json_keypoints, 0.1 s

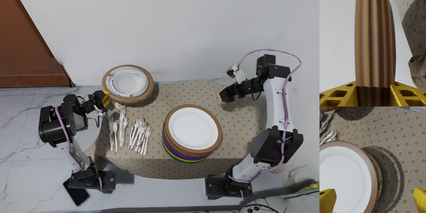R 344 -258 271, 26 58 -78, 66 -69 -29, 84. L 381 288 137, 69 -72 -8, -7 4 -100, 29. Camera -159 19 965, 51 1 -86, 5 -100 2
{"right": {"points": [313.0, -327.6, 364.4, 309.7, -222.5, 286.7, 378.2, -294.1, 256.1]}, "left": {"points": [298.1, 374.4, 146.8, 379.1, 289.0, 112.7, 382.7, 287.1, 161.9]}}

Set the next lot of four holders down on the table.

{"right": {"points": [313.0, -327.7, 364.3, 310.7, -223.6, 286.3, 377.2, -293.1, 256.6]}, "left": {"points": [298.1, 374.4, 146.5, 380.0, 288.4, 127.0, 381.5, 287.6, 146.9]}}
